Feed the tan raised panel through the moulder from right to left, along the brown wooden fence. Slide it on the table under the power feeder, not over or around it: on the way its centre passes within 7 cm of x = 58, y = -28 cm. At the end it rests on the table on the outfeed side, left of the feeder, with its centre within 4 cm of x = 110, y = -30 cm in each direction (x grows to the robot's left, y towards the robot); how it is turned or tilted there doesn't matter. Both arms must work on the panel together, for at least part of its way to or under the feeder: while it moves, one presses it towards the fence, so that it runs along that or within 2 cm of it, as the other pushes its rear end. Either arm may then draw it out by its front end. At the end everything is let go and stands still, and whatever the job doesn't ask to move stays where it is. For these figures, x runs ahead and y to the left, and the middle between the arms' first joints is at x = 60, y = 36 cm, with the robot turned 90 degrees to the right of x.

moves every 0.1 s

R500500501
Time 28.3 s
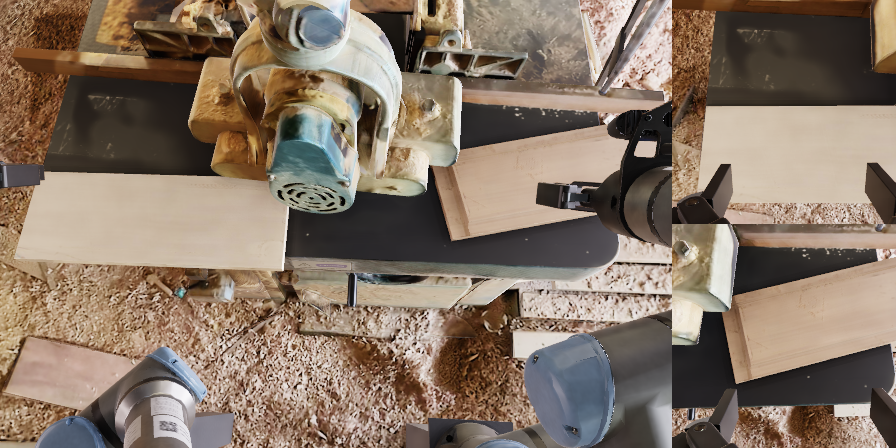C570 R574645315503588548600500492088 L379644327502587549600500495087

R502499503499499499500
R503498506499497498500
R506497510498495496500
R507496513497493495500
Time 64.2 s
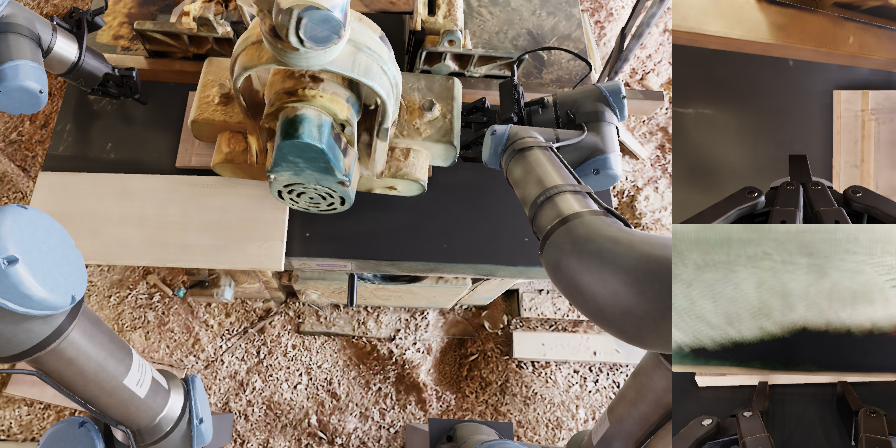C570 R544713377413549507508500600049 L392703397540591513592460495000

R517499496499503493500
R511499497499502495500
R509497496499502496480
R509495495499503497480
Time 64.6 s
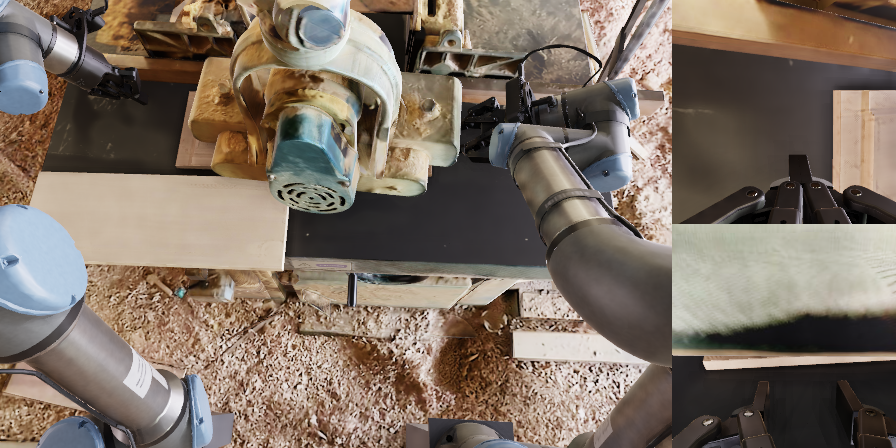C570 R549712375417555510512500599040 L392703397540591513592460495000

R513493493499503496481
R513492493499503495500
R513492492499503495500
R510494494499503496500
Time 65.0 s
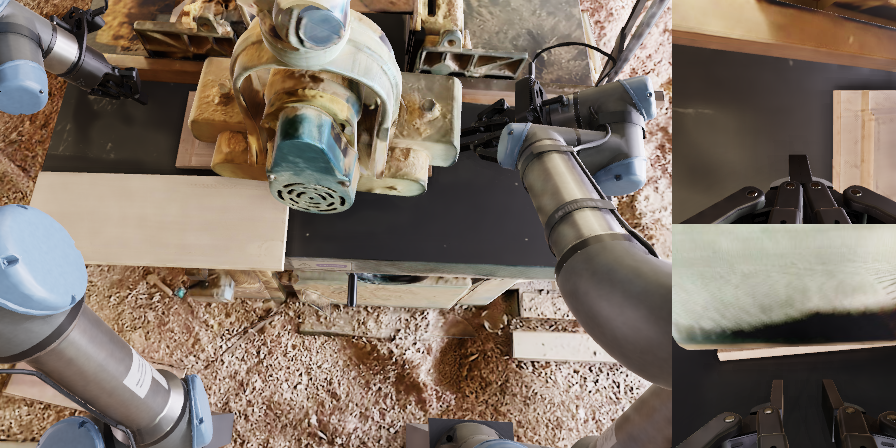C570 R554709373421560512516500599029 L392703397540591513592460495000

R509494494500502497481
R508493493499502497481
R510490491499503497482
R510490491499503497500
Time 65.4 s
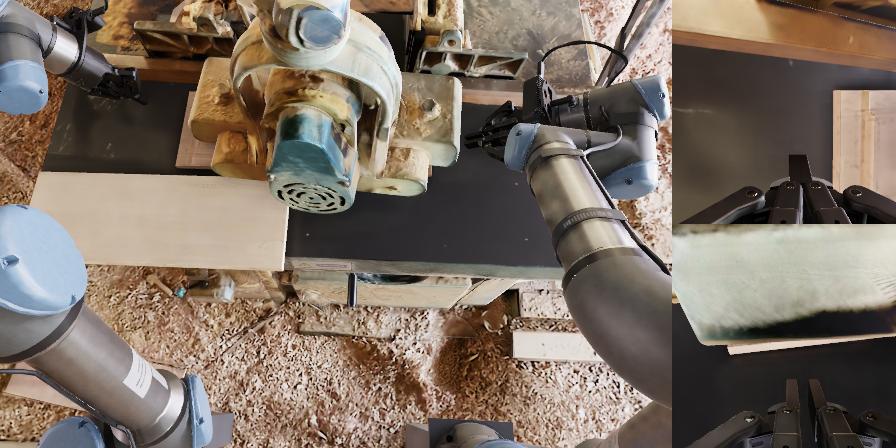C570 R557706371423563514519500598010 L392703397540591513592460495000

R510490492499503497500
R507493493499502497500
R507493493499502497491
R508493492499502497491
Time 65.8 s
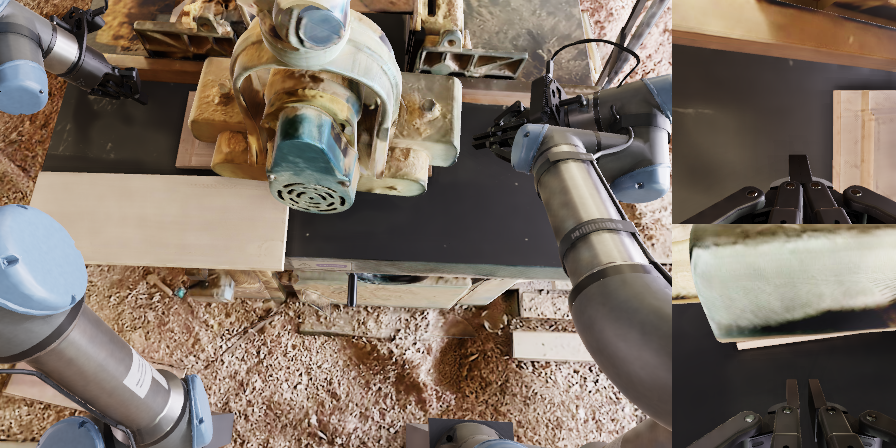C570 R560702368426565516521500598005 L392703397540591513592460495000

R508492493499502498491
R505496496
R502499498
hold
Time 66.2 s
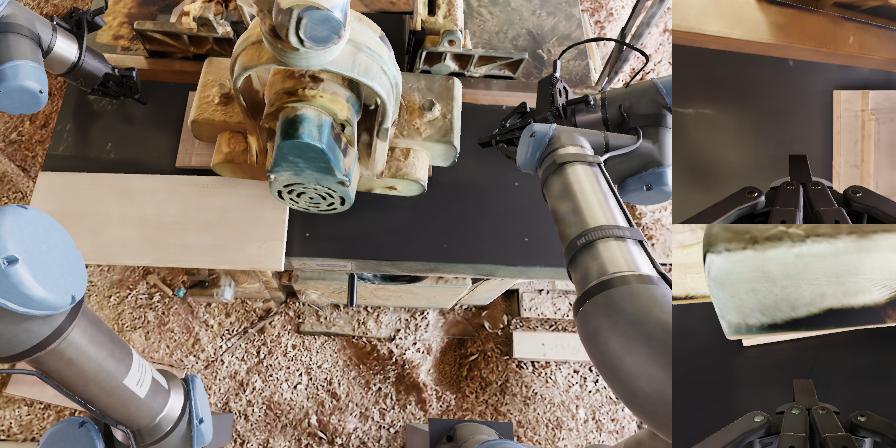C570 R562701367427567517523500597001 L392703397540591513592460495000

hold
R499498496499501499500
R497491487498503497500
R493480472497507495500
R491471458496510494500
R490467446496514493500
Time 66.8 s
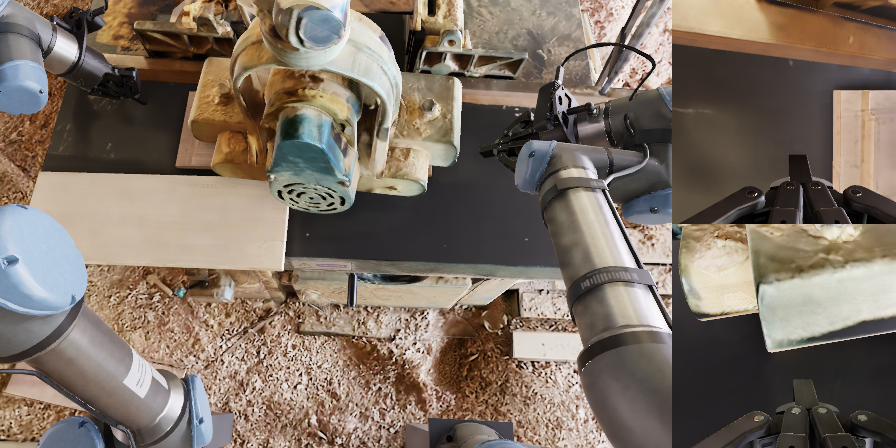C570 R560693356433571521532502595001 L392703397540591513592460495000

R492469439496517492500
R494473434496519493500
R497479433497520494500
R499486436499520496500
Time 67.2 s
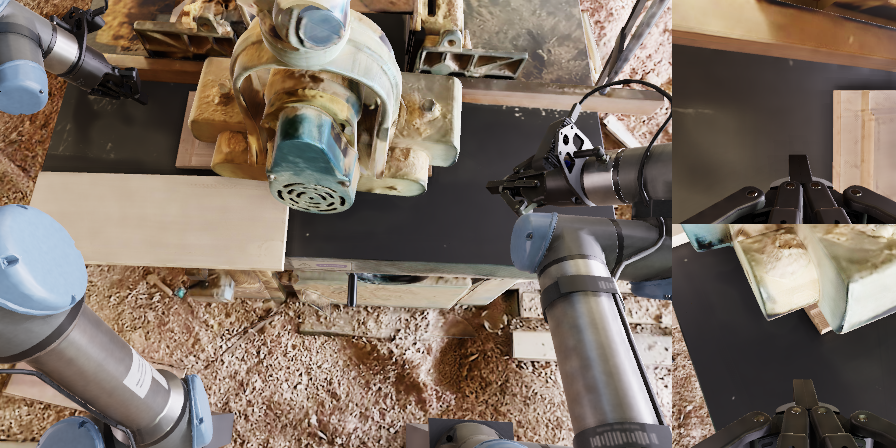C570 R558684335444577530550503586001 L392703397540591513592460495000

R501493442500520496500
R503498452500518498500
R503500464500514499500
R503502478501508500500
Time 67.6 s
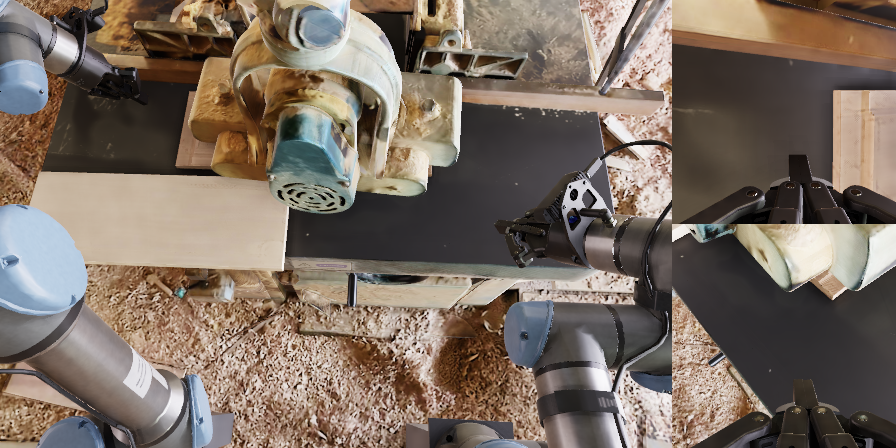C570 R559682316456579543570501572001 L392703397540591513592460495000

R501502491501503500500
R500502498
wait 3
R498501500
R491502501498500500500
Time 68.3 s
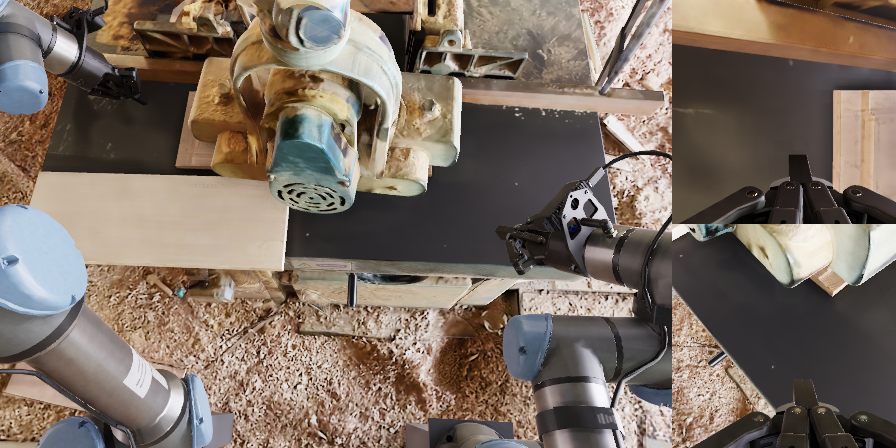C570 R559683315456579544571500571001 L392703397540591513592460495000

R480504502496499499500
R468506502494498498500
R459507502493497498500
R451507500492497497500
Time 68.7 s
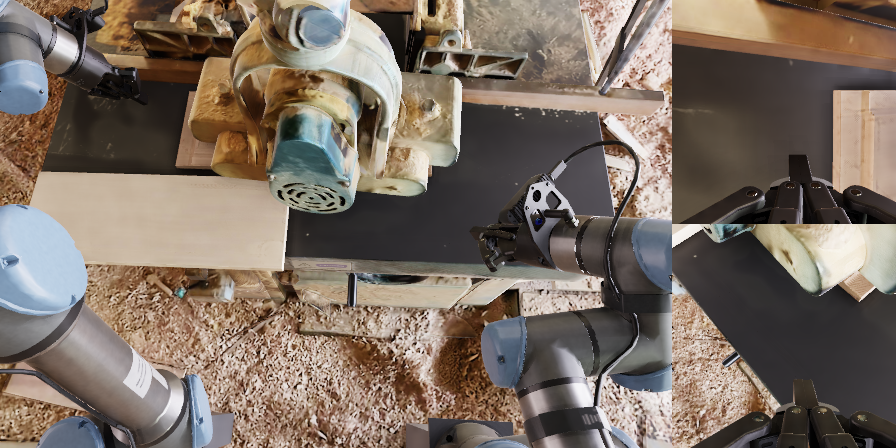C570 R547685315457582537569504572001 L392703397540591513592460495000

R444507497492497496500
R439507494493497495500
R437506490494497495500
R435505486495497495500
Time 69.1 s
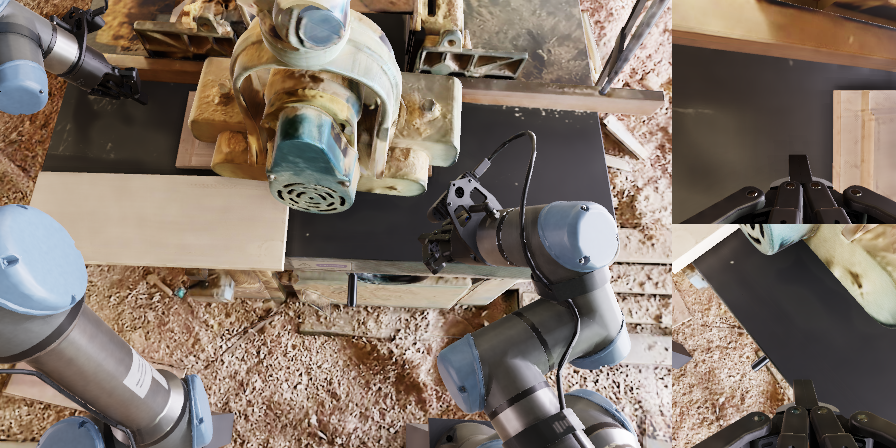C570 R525688312461588528566506574001 L392703397540591513592460495000

R435504482496497494500
R437503479498497495500
R440501476499497495500
R445500474501498496500
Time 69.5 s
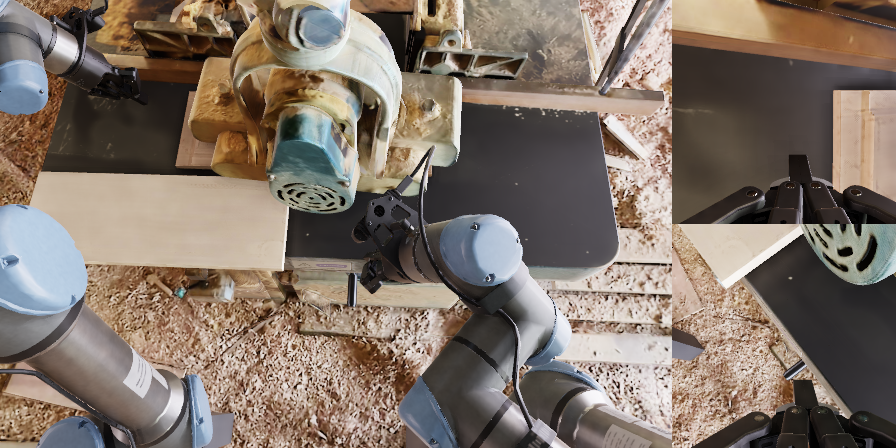C570 R505689306465591524564505576001 L392703397540591513592460495000

R450499473501498497500
R458498475502498498500
R466499478
R474498483
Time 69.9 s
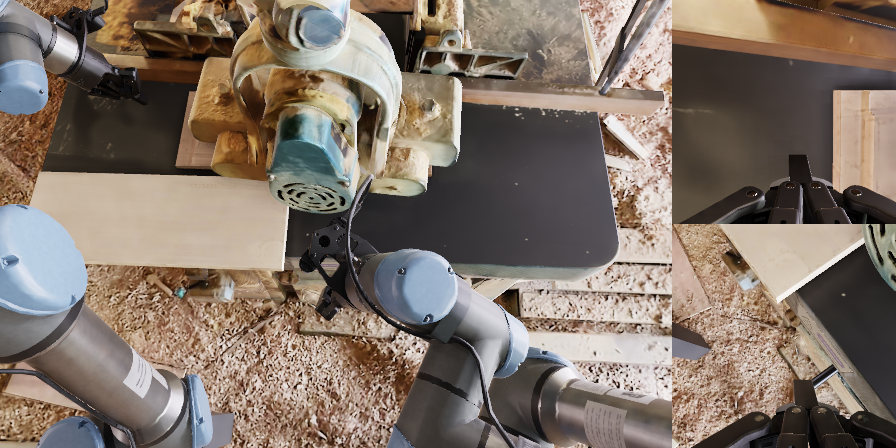C570 R488689295468591525562501578001 L392703397540591513592460495000

R484498489501499500500
R493499495
hold
hold
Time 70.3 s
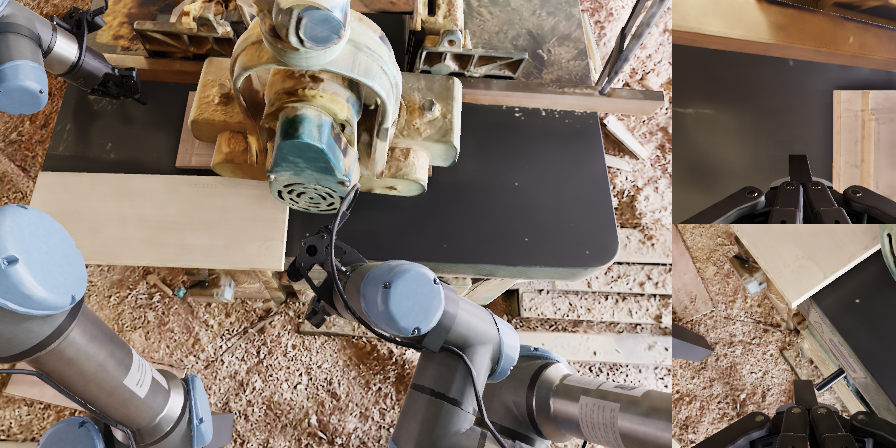C570 R485688293467591525562500579001 L392703397540591513592460495000

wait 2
R496499503
R482495511
R462489522501501501500
R442486534502502503500
R428489545503502504500
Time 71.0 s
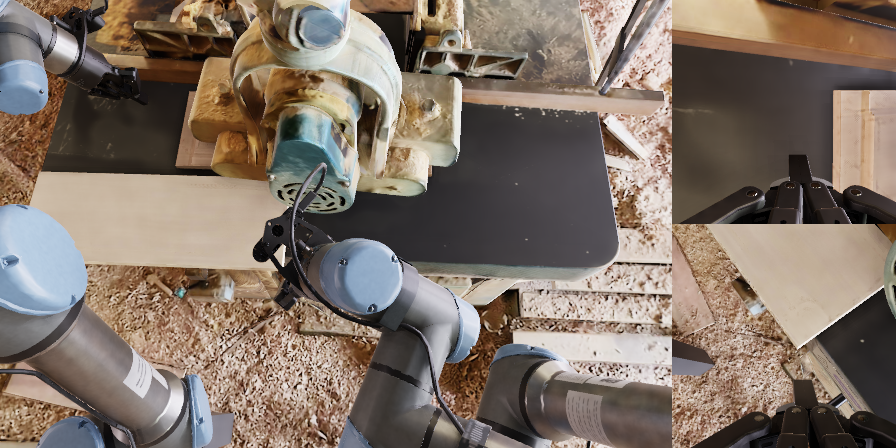C570 R470685302466590527563500578001 L392703397540591513592460495000

R417497554503502504500
R411507560503502503500
R410518562503502504500
R415527562503502504500
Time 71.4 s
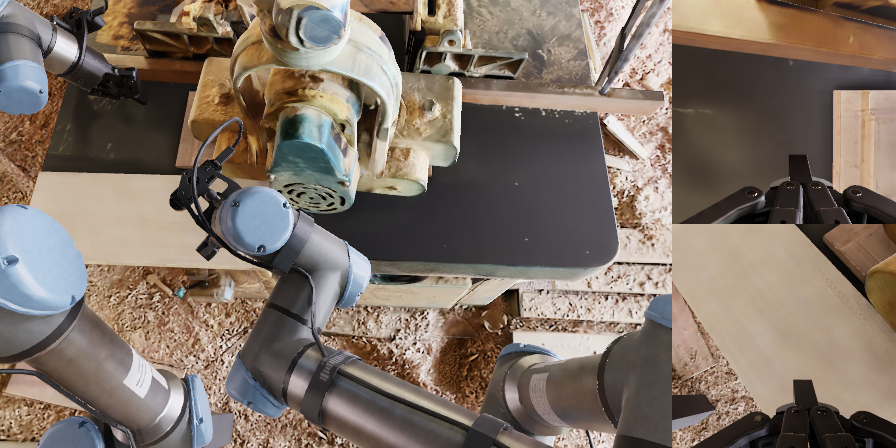C570 R439688323463587531565500576001 L392703397540591513592460495000

R424535557503501503500
R437536550503501502500
R453533539502501502500
R471522525
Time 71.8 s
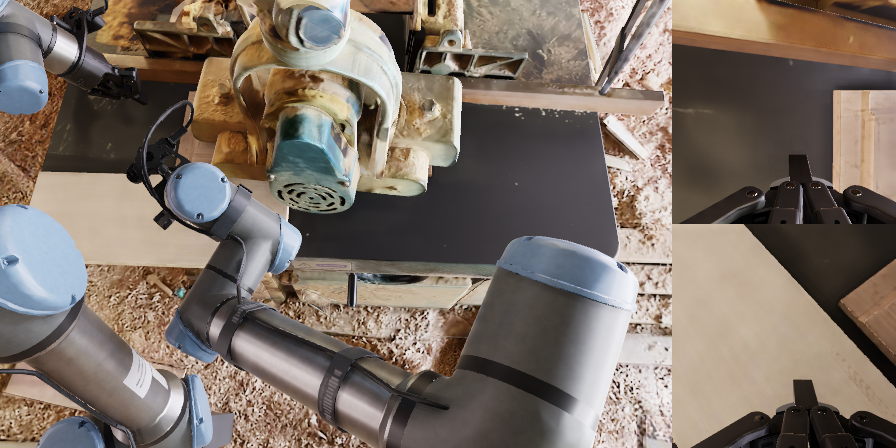C570 R417700340461585534566500575001 L392703397540591513592460495000

R487511511
R496502503
hold
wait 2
R497501505502495498500
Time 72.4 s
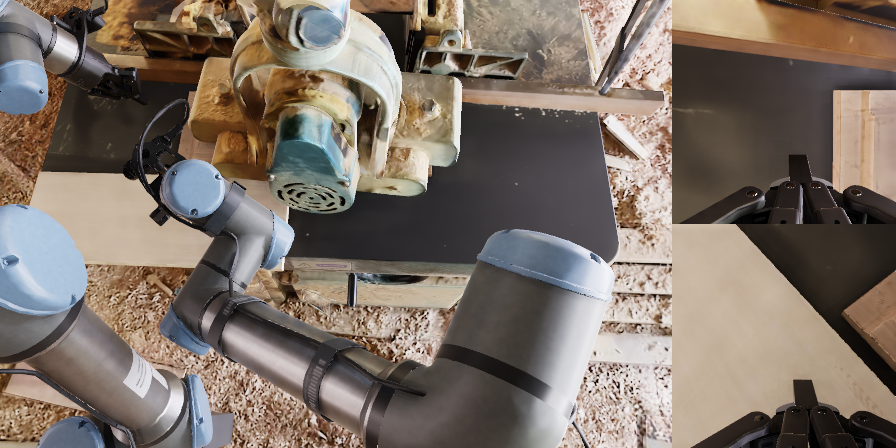C570 R415702342460585535565500576001 L392703397540591513592460495000

R495503511504490495500
R495503511504490495500
R495503511503490495500
R495503512503489495500
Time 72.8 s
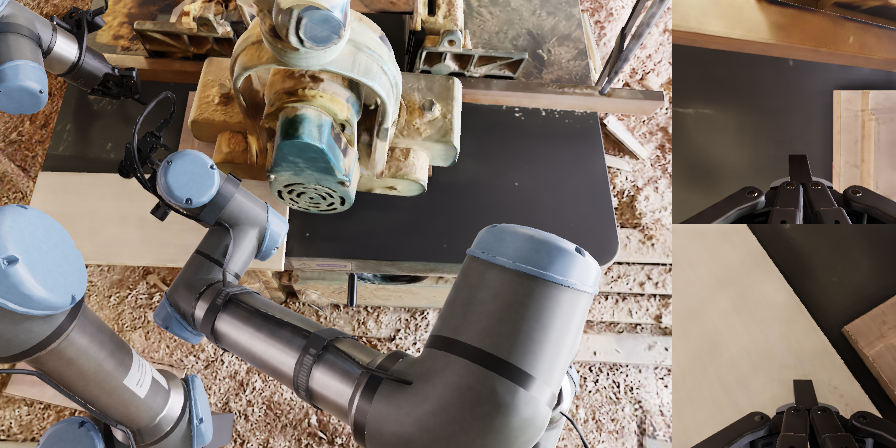C570 R414702345461586534557494582001 L392703397540591513592460495000

R494504513503488494500
R495504512504488494500
R494504513504488494500
R495503512504489495500
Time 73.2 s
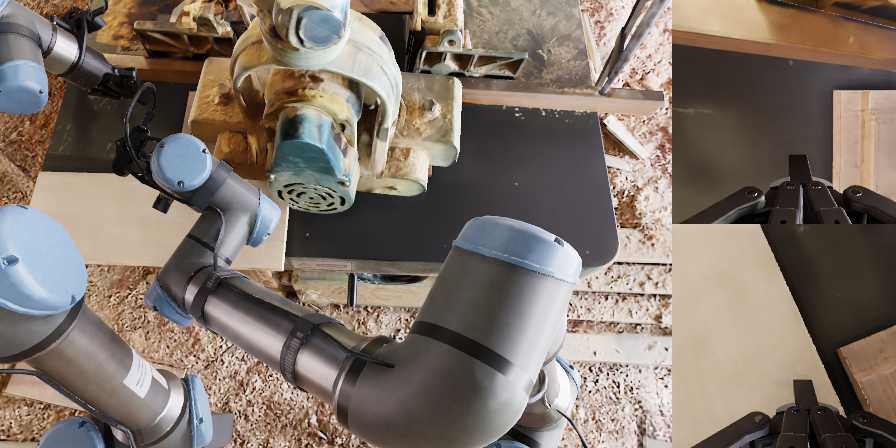C570 R412704350462587532541485590001 L392703397540591513592460495000

R495503511503490495500 L505501504500500498500
R496503509503490495500 L509503508501500497500
R495503511503490495500 L512504512501499496500
R497503509502492496500 L509503510
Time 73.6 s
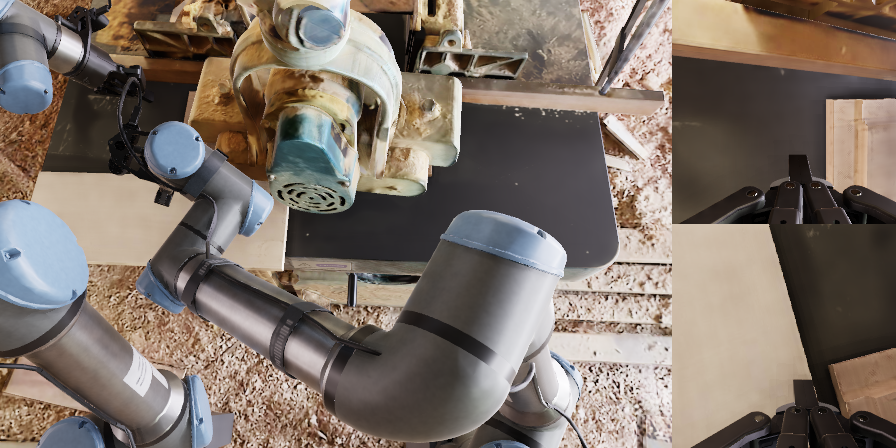C570 R410705354464588531528479594001 L395704400543589514590457495000

R497502507502494497500 L510503510500500497500
R498502506502494498500 L510503510500500497500
R497502506502494498500 L512504512500500496500
R497502506501494497500 L512504512500500496500
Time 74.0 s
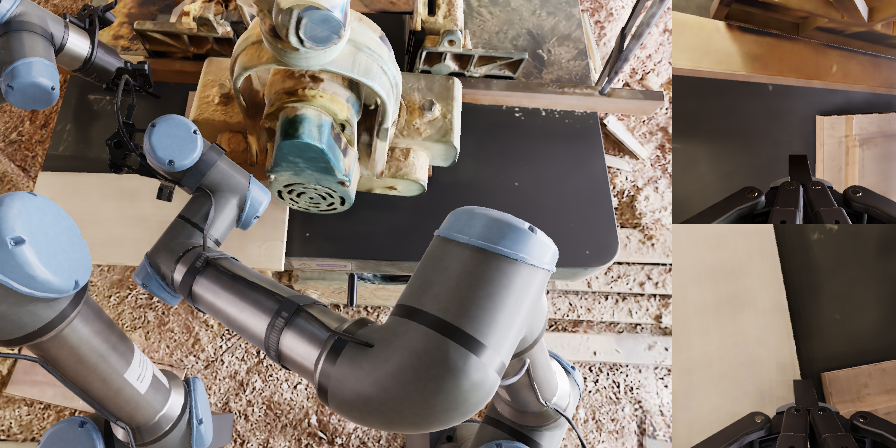C570 R409705356464588530521476595001 L398705403547587513588454495000

R497502506501495497500 L513503512500500496500
R497502506502495497500 L513504512500500496500
R498502505502496498500 L509503508
R499503504501496498500 L509503508501500497500
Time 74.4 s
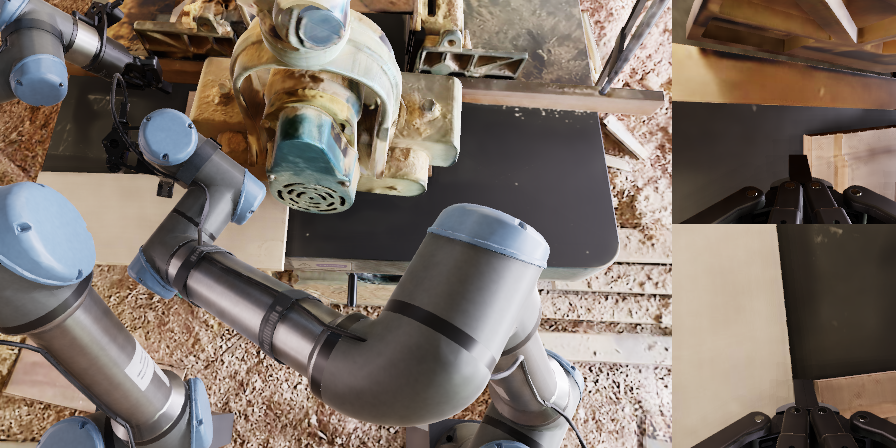C570 R408706358465589530514474595001 L402707407550585513586450495000

R501504504501496498500 L510503508501500497500
R501505505501495497500 L513504511500500496500
R501505506502495497500 L513504511500500497500
R500506506502495497500 L513504511500500497500
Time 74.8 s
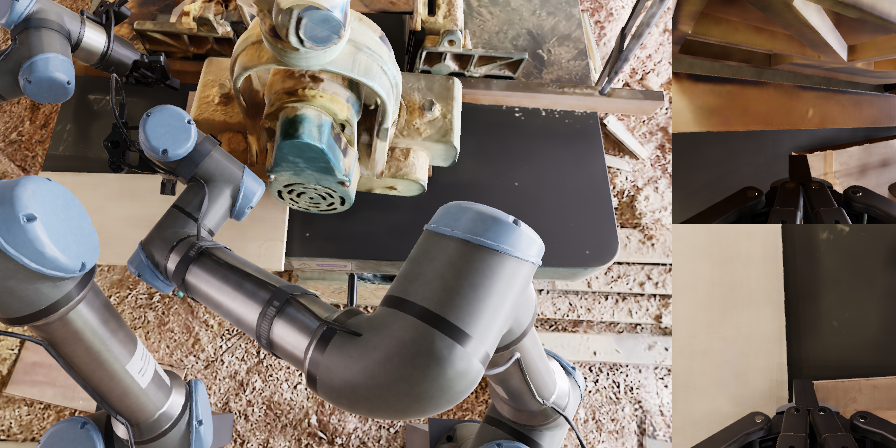C570 R408707360466590529507472596001 L406708410554583514584446495000

R501505504501497498500 L509503507
R503506502 L510504505
R506509501 L512505503
R506510501 L513505503
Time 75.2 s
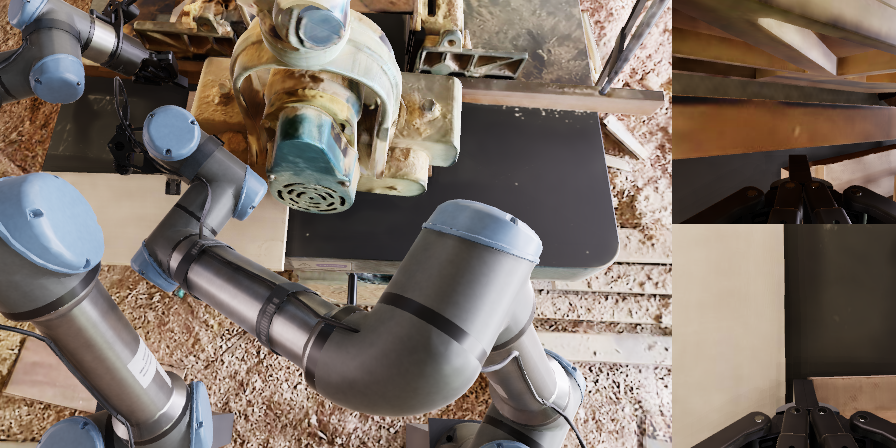C570 R409709361467590529505471596001 L410709412555582514584445495000

R507508501 L512506501
R508506500 L511505501
R508505499 L512506501
R507502499 L510505501
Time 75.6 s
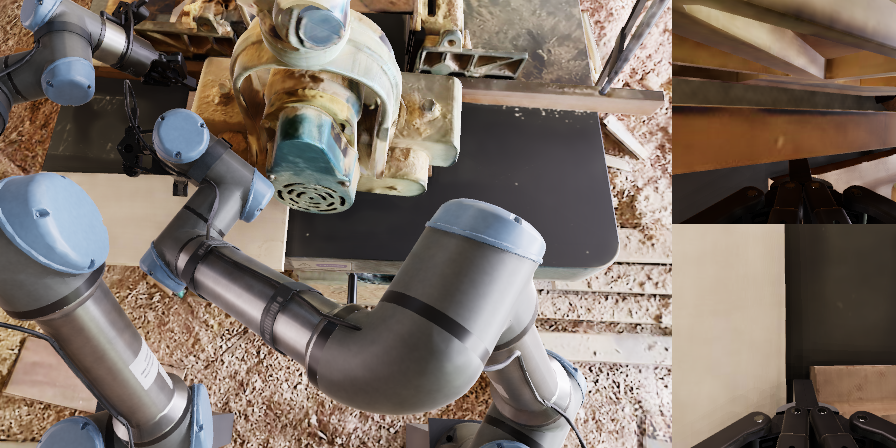C570 R412712361467590529505471596000 L414711413555582514584445495000

R507503499 L510504500
R507503500 L509504500
R506502499 L508503500
R505500500 L507503500
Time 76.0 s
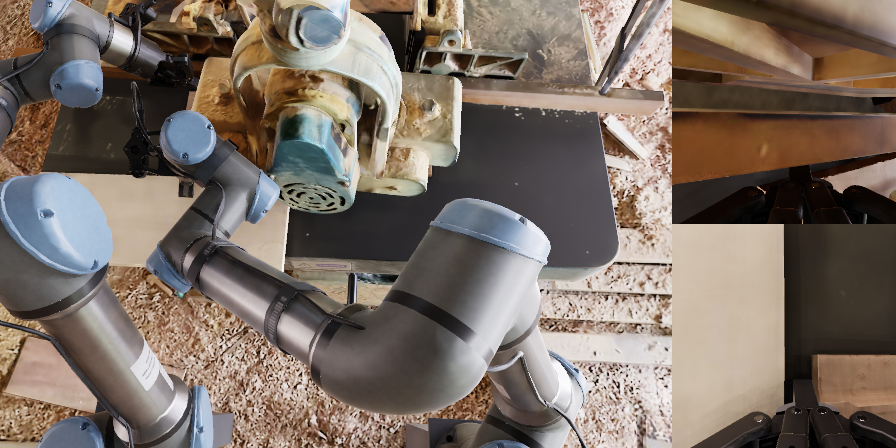C570 R414713361467590529505471596000 L416712413555582514584445495000

R505500499 L507502499
R504501500 L507503499
R504500500 L506503499
R504500500 L506502500
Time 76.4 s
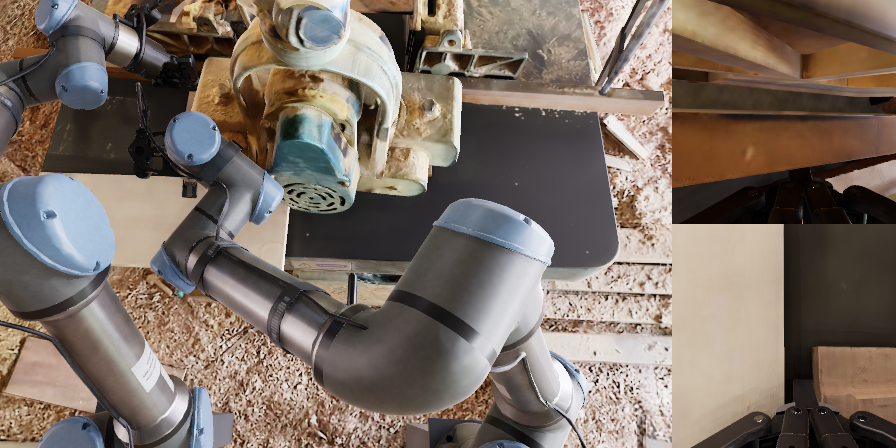C570 R416714361467590529505471596000 L419713413555582514584445495000

R504500500 L505502500
R503499499 L505502500
R503499499 L504502500
R502499499 L504502500
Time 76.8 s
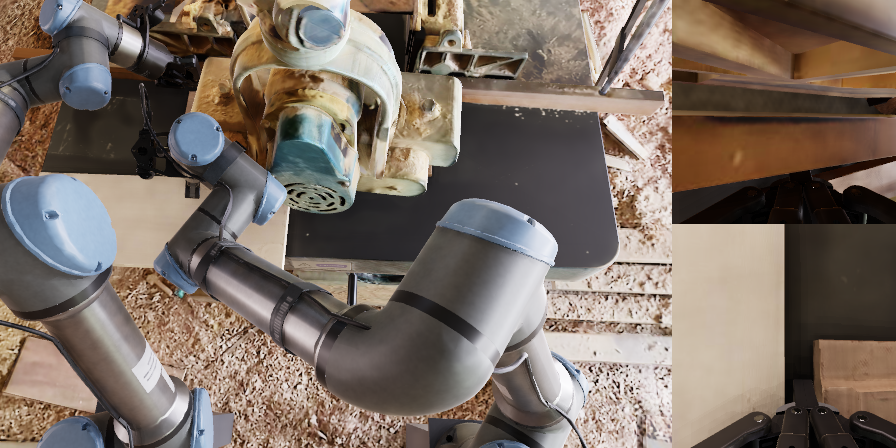C570 R417714361467590529505471596000 L420713413555582514584445495000

R502500500 L504501500
R502500500 L504501499
R503500500 L504501499
R503500500 L503502499
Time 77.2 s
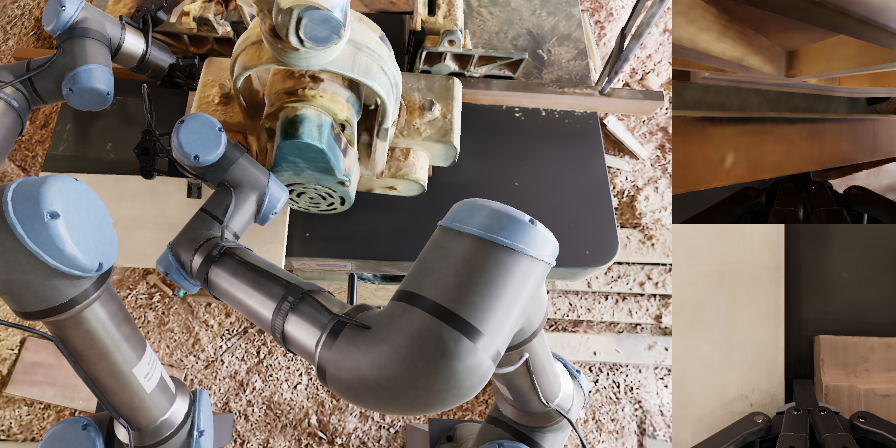C570 R418715361467590529505471596000 L421714413555582514584445495000

R502499500 L503501500
R502499500 L503501500
R502499499 L504501500
R502499499 L503501500
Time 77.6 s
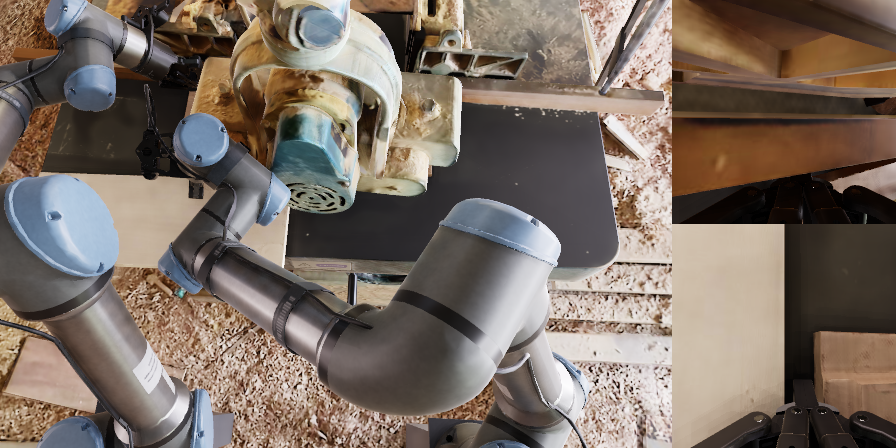C570 R418715361467590529505471596000 L422714413555582514584445495000

R501499500 L502501499
L501501498
L501501498
hold
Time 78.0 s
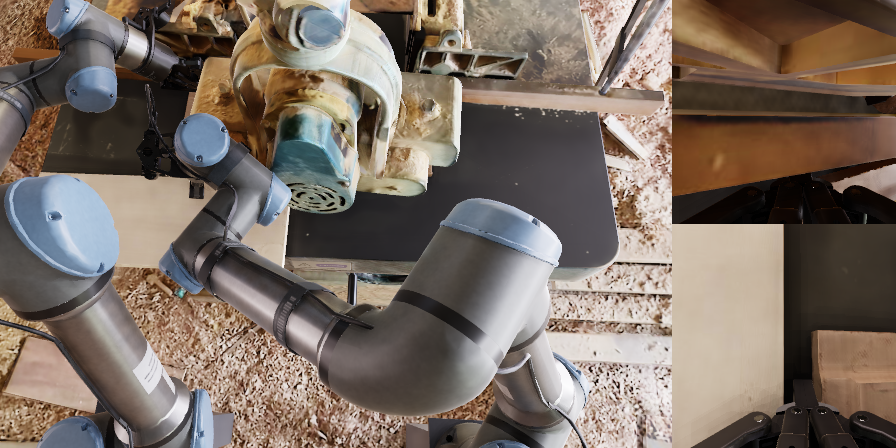C570 R419715361467590529505471596000 L422715412555582514584445495000

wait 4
R500499502 L500499499
R500499503 L500500498
R500499503
R501500503
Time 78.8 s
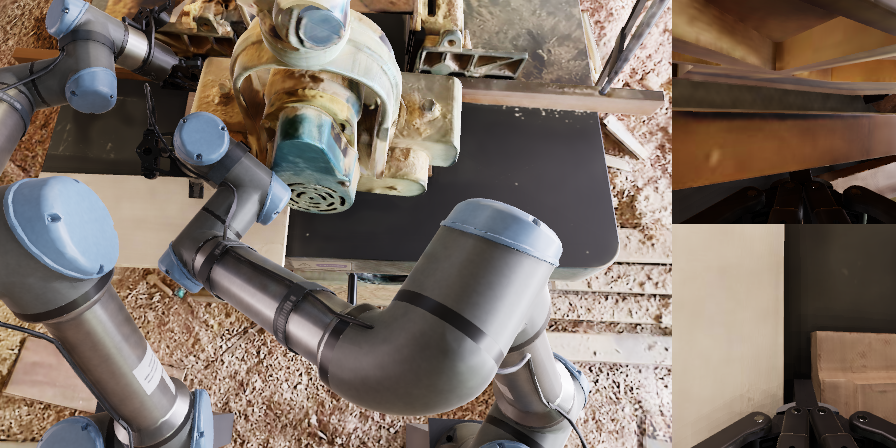C570 R418715361467590528505472596000 L422714412555582514584445495000

R501500503
R501500503
R501500503
R501500503
R501500503
R501500503
R501500503
R501500503
R501500503
R501500503
R501500503
R501500503
R501500503
R501500503
R501500503
R501500503
R501500503
R501500503
R501500503
R501500503
R501500503
R499500503 L498500499
R498500503 L497500499
R496499503 L495500499
R494499503 L494500500
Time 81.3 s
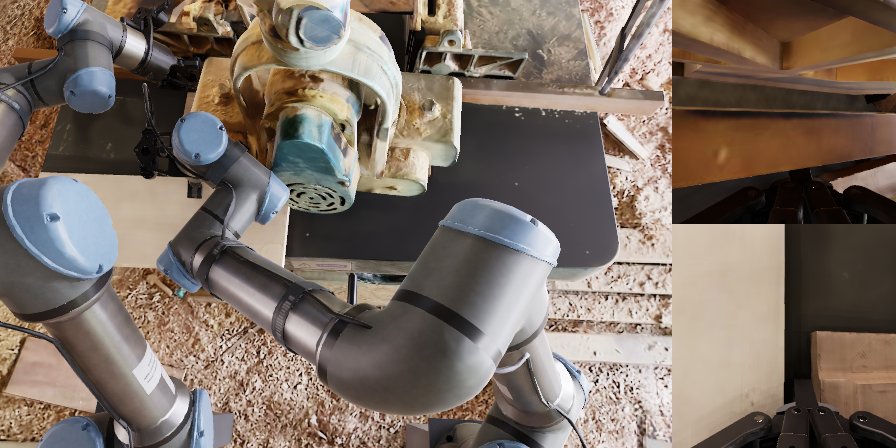C570 R417714361467590528505472596000 L421714412555582514584445495000

R492499504 L491500500
R491500504 L490500500
R491501503 L489500500
R491501503 L490500500
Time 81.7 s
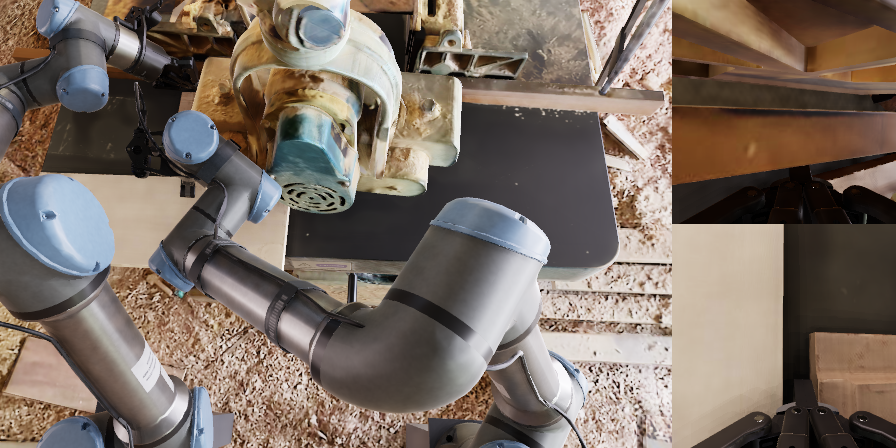C570 R414714361467590528505472596000 L418714412555582514583445495000

R491501504501500501500 L489501500
R491501504 L489501500
R490501503500500503500 L489501500
R490501503 L489502500
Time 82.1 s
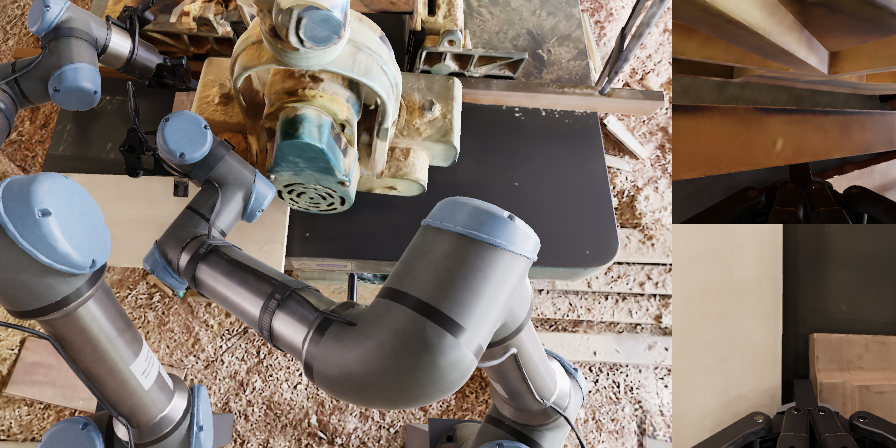C570 R411714361465589528505471596000 L415713412555582514584445495000

R489501503500500503500 L490502500
R490501503 L490502501
R493502502500500502500 L493503500
R494503502 L493503500
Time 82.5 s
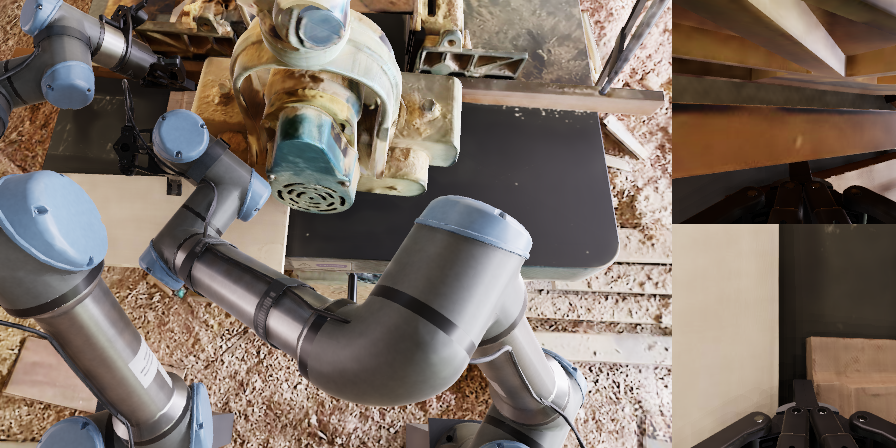C570 R407713362462588528505472596000 L412713412555582514584445495000

R494503501500500502500 L492503500
R494503502 L492503500
R494504501500499501500 L492503500
R495504501 L493503500
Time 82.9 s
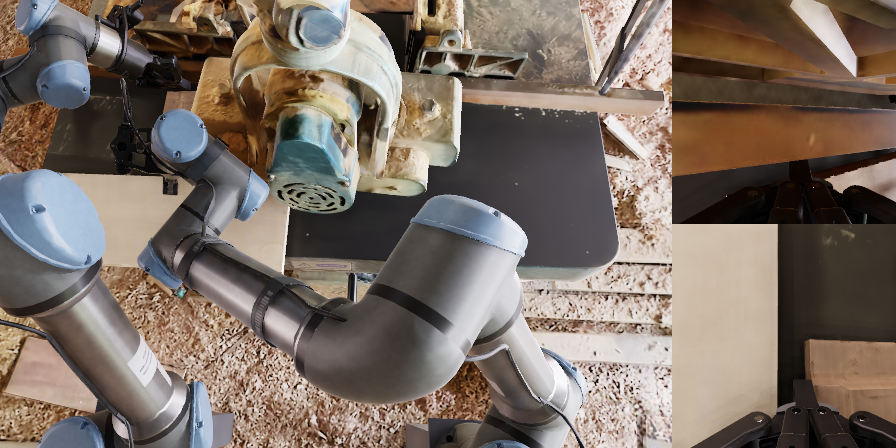C570 R405713362460587528505472596000 L410713413555582514584445495000

R495504501500499501500 L493503500
R496504501 L494503500
R497504501 L496503500
R498505501 L496503500
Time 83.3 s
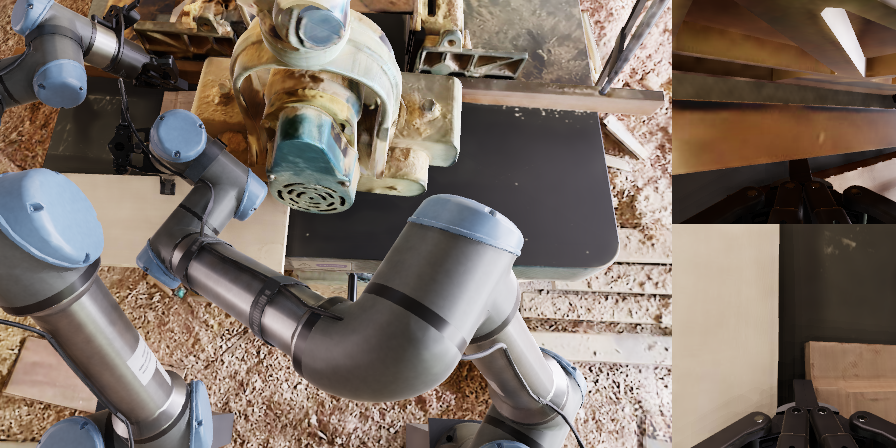C570 R403713362459587528505472596000 L408713413555582514584445495000

R497504501499500500500 L496503500
R497504501 L495503500
R497504501499500501500 L495503500
R498504501 L495503500
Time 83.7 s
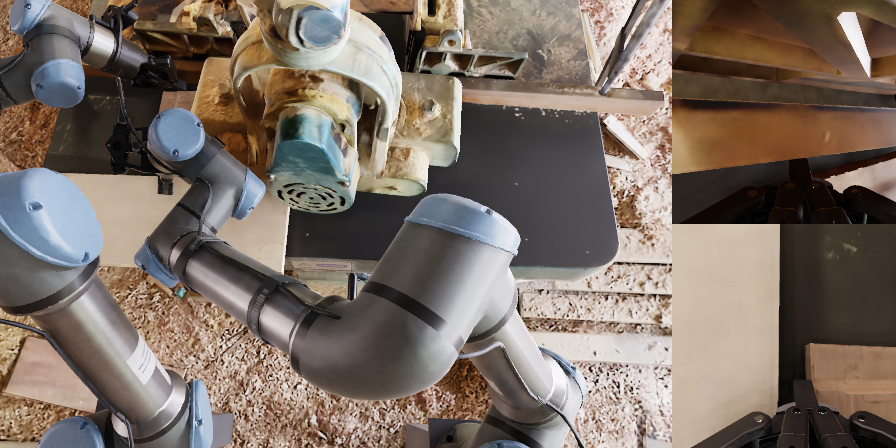C570 R402713362458586527505472596000 L407713413555582514583445495000

R498504501 L496503500
R498505501 L496503500
R498505501 L496503500
R498505501500500500500 L496503500
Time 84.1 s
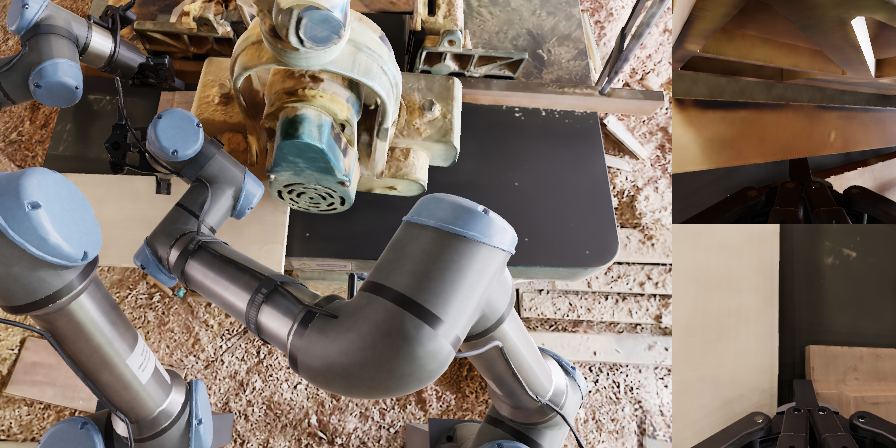C570 R401713362457586527505472596000 L406713413555582514583445495000

R499504501 L496503500
R498504501 L496503500
R498504501500500501500 L496503500
R498504501 L496503500
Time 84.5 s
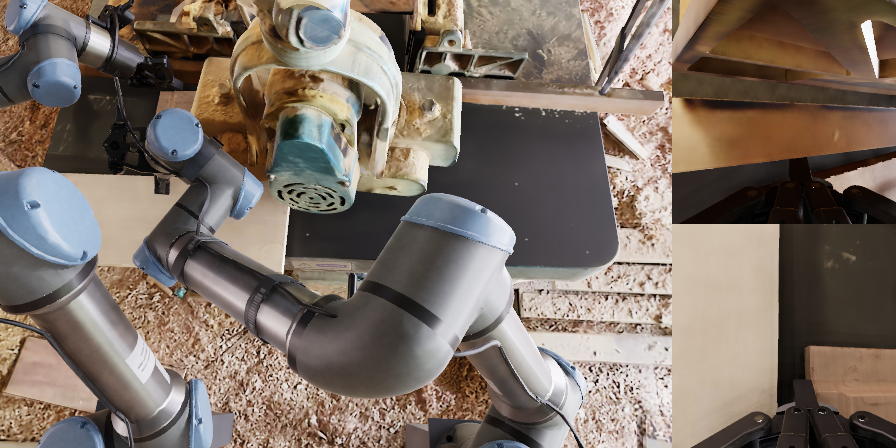C570 R400713362457586527505472596000 L406713413555582514584445495000

R498505501 L495503500
R499505501 L496503500
R500505501 L497503500
R501505501 L499503500
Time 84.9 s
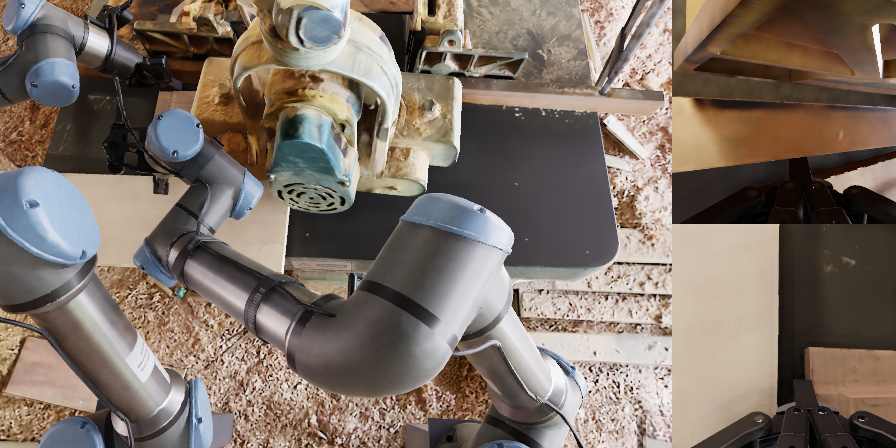C570 R399713363455585527505472596000 L405713413555582514583445495000

R501505501 L499503500
R501505501 L499503500
R501505501 L499503500
R501505501 L499503500
R501505501 L499503500
R501505501 L499503500
R501505501 L499503500
R501505501 L499503500
R501505501 L499503500
R501505501 L499503500
R501505498 L499502502
R501504494 L499502505
R505504494500501498500 L503501504
R508500496 L507501502
R513500498500501497500 L512501500
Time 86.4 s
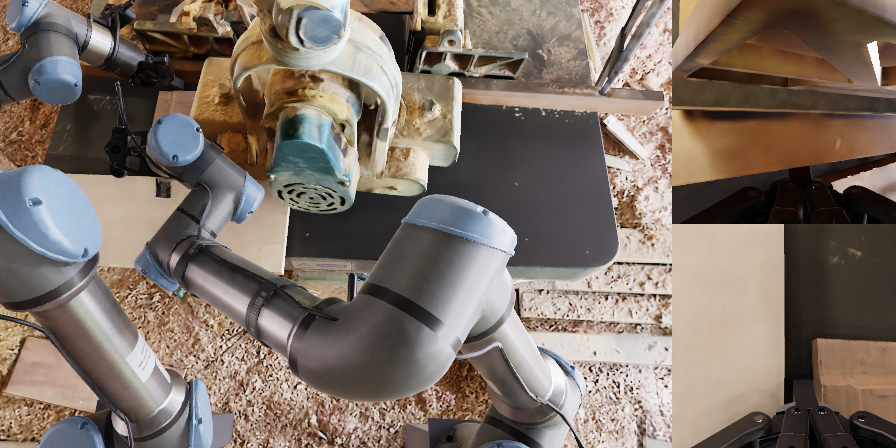C570 R401713361457586528506472596000 L406713414555582514583445495000

R516501498500501496500 L514500500
R517501499500501495500 L515499500
R516501499500501496500 L514499499
R515501499500501497500 L513500499
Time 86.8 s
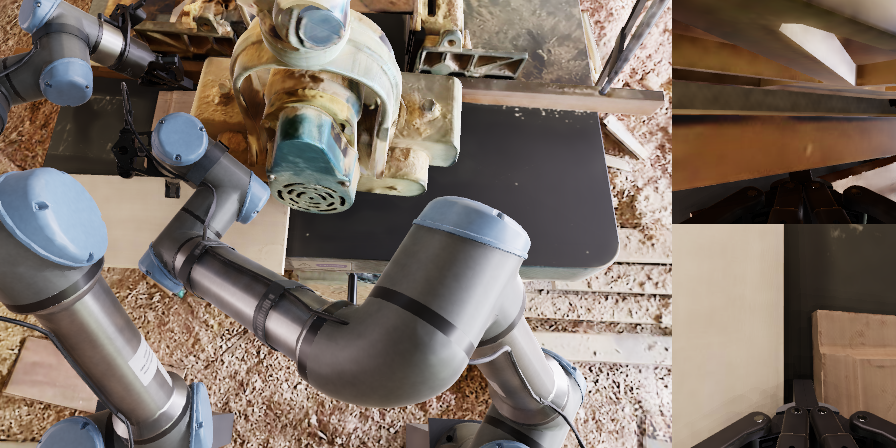C570 R407713361462588528505472596000 L412713413555582514584445495000

R510501499 L508500500
R509501499500501498500 L507500500
R509500499 L508500500
R511500499500501498500 L510500500
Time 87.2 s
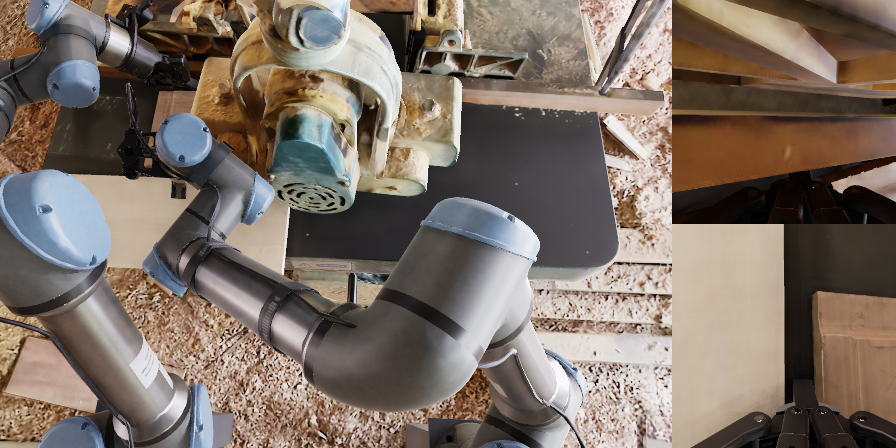C570 R410713360464589529506472596000 L414714413555582514584445495000

R510501499 L509499500
R509501500500500498500 L508499500
R508501499 L507499499
R507500499500500498500 L506500500
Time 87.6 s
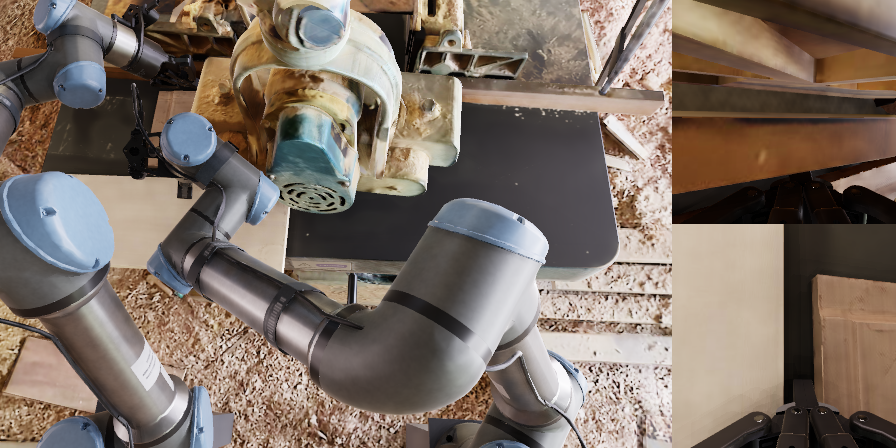C570 R413713360466590529505471596000 L418713413555582514584445495000

R507500499 L505500500
R506501500 L505500500
R505501500 L505500500
R504501500 L504500500
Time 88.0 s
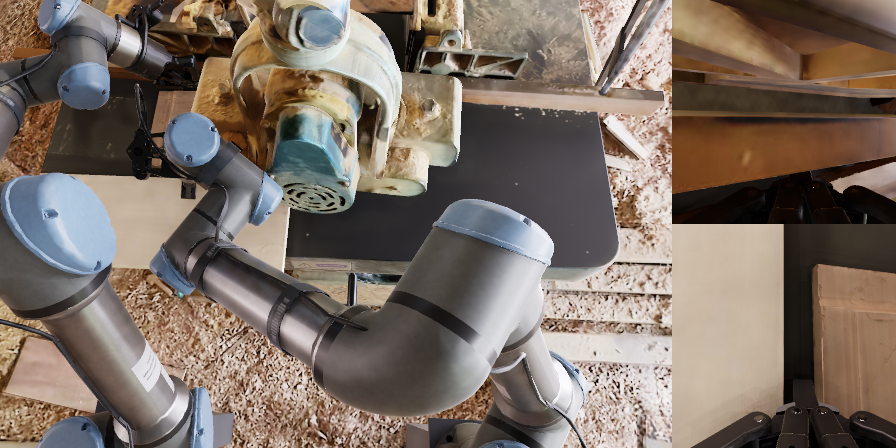C570 R415714360467590529505471596000 L419714413555582514584445495000

R504501499 L504500500
R504501499 L503500500
R504501499 L503500500
R503501500 L503500500
